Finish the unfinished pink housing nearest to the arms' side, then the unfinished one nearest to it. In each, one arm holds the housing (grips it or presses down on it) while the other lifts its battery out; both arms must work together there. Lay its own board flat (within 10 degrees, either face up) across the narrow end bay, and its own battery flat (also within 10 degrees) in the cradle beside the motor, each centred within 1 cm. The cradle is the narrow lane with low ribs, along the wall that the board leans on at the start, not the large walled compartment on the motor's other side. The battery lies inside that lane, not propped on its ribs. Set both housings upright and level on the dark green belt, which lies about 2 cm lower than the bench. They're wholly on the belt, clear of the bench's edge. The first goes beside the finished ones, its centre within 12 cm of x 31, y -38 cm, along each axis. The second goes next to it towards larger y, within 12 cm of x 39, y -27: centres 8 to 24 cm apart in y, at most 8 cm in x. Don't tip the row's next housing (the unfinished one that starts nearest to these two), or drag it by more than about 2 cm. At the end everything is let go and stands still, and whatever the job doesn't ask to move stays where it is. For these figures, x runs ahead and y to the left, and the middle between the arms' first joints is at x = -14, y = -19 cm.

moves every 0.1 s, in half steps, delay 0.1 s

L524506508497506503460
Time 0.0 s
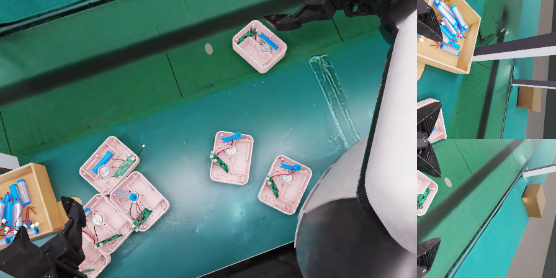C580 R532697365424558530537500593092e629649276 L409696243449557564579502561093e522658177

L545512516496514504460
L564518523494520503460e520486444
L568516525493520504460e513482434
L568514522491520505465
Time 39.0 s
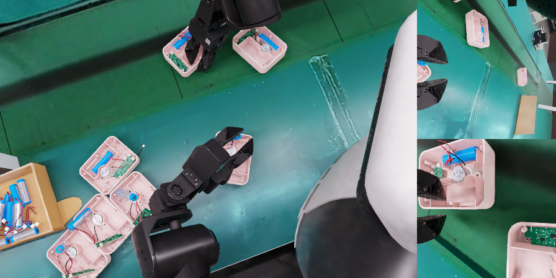C580 R489734337475594476569500427022e575623345 L520699283562553558568500427023e504651163

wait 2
R504480502
R506458503
R504432507
R503416506
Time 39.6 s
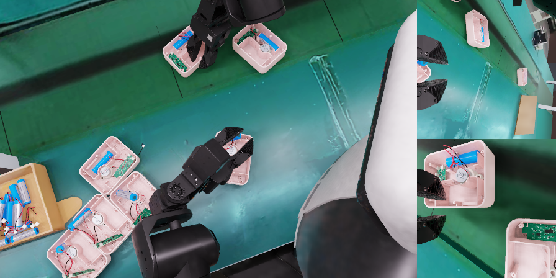C580 R491729338476594476569499427023e577620347 L520699283562553558568500427023e504651163

R502404509
R502396509
R498434507
R494476503
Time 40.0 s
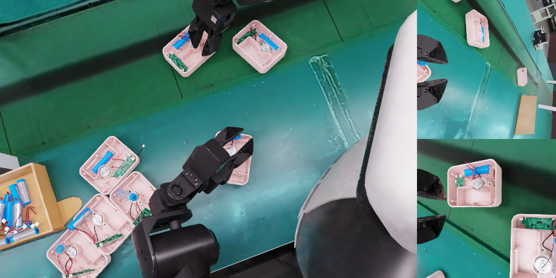C580 R492711340476594476569499427023e582612352 L520699283562553558568500427023e504651163

hold
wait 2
R505500485497508500506 L481498488
R511498468493516498506 L462496475
R514498455487520498500 L440500463
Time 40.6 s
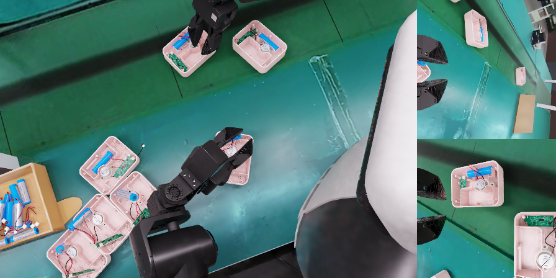C580 R493710338475594476566498425025e584611353 L519698282563552558568500427023e504650162

R511496455489520499500 L434498460
R512496460489520499500 L435498461
R512496457489520499500 L437498463
R515498460489520499500 L435498461
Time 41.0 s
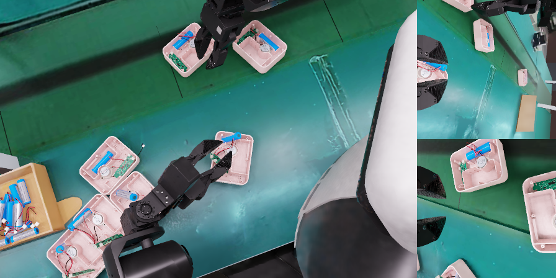C580 R496710328472592472551490415028e587614352 L506697273563552558568500427023e499646158

R515498457489518499500 L435498461
R515498460487520498500 L433496461
R512496457487522498500 L431494460
R513498461489520499500 L434496463
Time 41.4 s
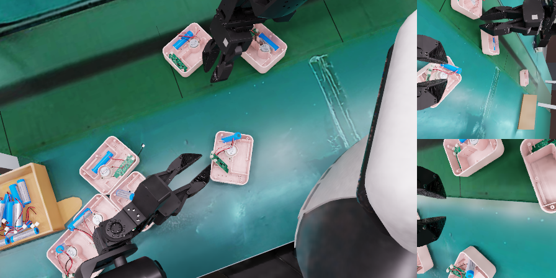C580 R499709320469590469540482410028e591617351 L495696267563552558568500427023e496643155

R515498460489520499500 L434496463
R515498460489522499500 L433494461
R513498458487520498500 L434496463
R518498451486524496500 L460498480
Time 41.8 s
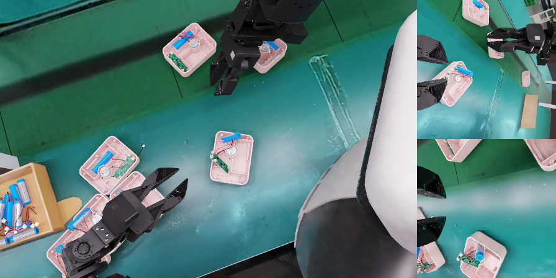C580 R502709311465587466526474407028e596621349 L483694259563552558568500427023e492640154

R520498444485528498500 L483500494
R524498437483530499500
R526500436482532498500
R524500440483528496500
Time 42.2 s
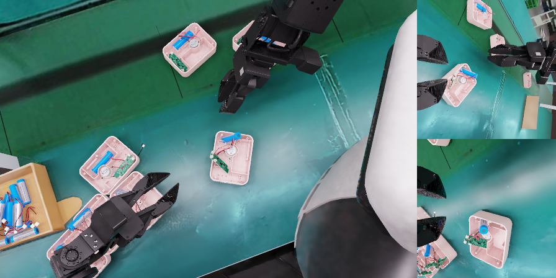C580 R507708298458583465502462408028e604624346 L480694257562553558568500427023e491640153

R521502451486522496500
R516500461490518498500
R511500479494510500500
R508500482494508500500
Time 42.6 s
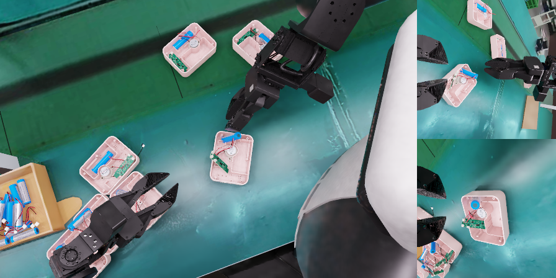C580 R510708290455581464490455411028e610626343 L479694257562553558568500427023e491639153

R505500485494510500500
R508500479494510500500
R506500486496508498500
R506498486496506498500
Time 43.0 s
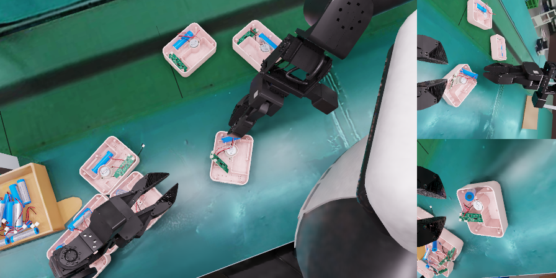C580 R512708286453580464484452414028e613627341 L479694257562553558568500427023e491639153

R503498489497508500500
R505500487497508500500
R505500487497506500500
R503500494
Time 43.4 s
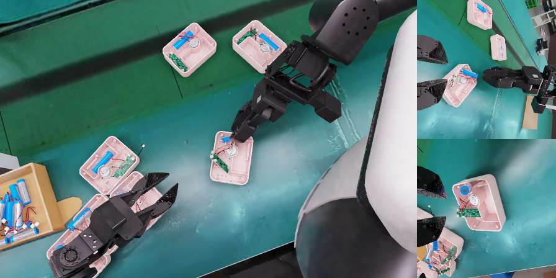C580 R512708284451580464481450415028e614628340 L479694257562553558568500427023e491639153

hold
hold
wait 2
R486508491
R474516480
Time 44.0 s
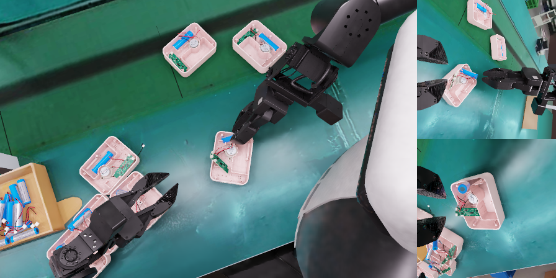C580 R512708283451580465480450416028e614629339 L479694257562553558568500427023e491639153

R472526475499498501500
R477528478
R483526481
R487518485
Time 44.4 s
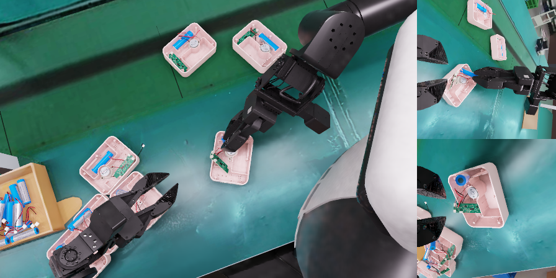C580 R507713279450579464481449416028e610633337 L479694257562553558568500427023e491639153

R490518492
R493518495
R495518494
R495516494
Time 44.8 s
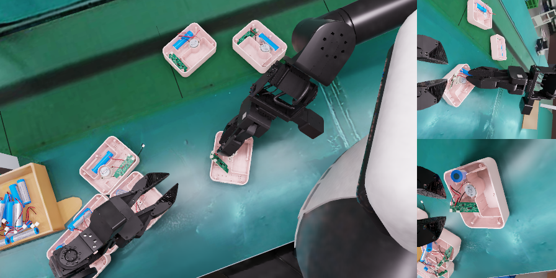C580 R505716277451579464481450416028e607636335 L479694257562553558568500427023e491639153

R495514494
R495514494
R495512494
R497508497
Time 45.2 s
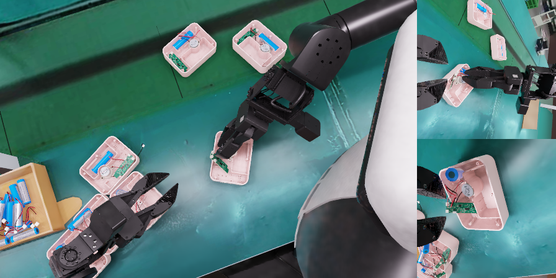C580 R504719277451579464481450416028e606637334 L479694257562553558568500427023e491639153

hold
hold
hold
R492510494500500503500
R485520489498500504500
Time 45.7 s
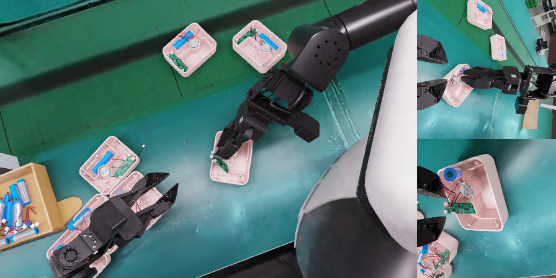C580 R503719276450579464481449416028e606638333 L479694257562553558568500427023e491639153

R488522487
R491520490
R493512493
R496508496
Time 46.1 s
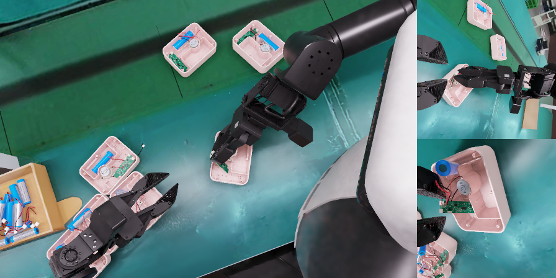C580 R500723274449578463482448416028e604640331 L479694257562553558568500427023e491639153

R501506499500500500485
R503506500500500500485
R504506499501500499488
R503504500501500499495
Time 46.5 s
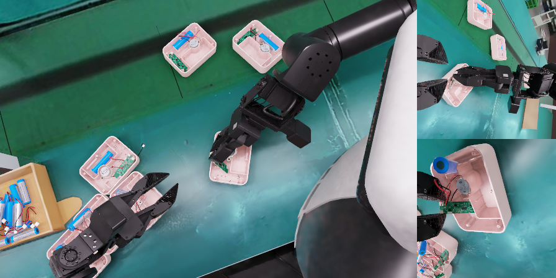C580 R500723274449578463482448416017e603641331 L479694257562553558568500427023e491639153

R503504500
R503504500
R497488500499500499506
R493472501500498497500
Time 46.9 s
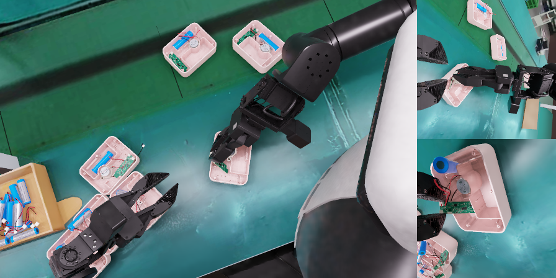C580 R501723274450578463481449416017e601641331 L479694257562553558568500427023e491639153

R483472494503490492500
R477480486505482487500
R473486482505478485500
R477492483506476483500
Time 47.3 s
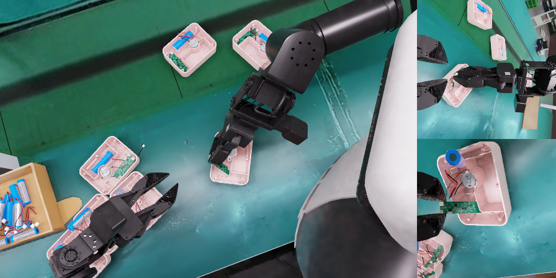C580 R499721271463584460486453413017e593641332 L479694257562553558568500427023e491639153

R481494491503486492500
R482494492502488493500
R492500488503486489500
R482494486505486490500
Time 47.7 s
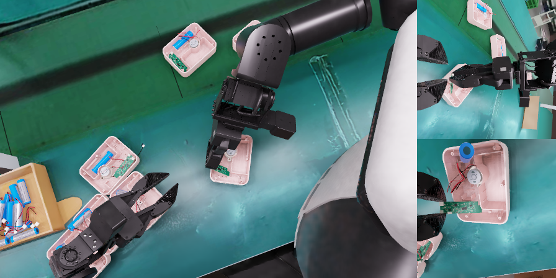C580 R497721269473587459491456411017e581640331 L479694257562553558568500427023e491639153

R486496488503486489500
R486496488503486489500
R486496491505486490500
R489496491502490493500
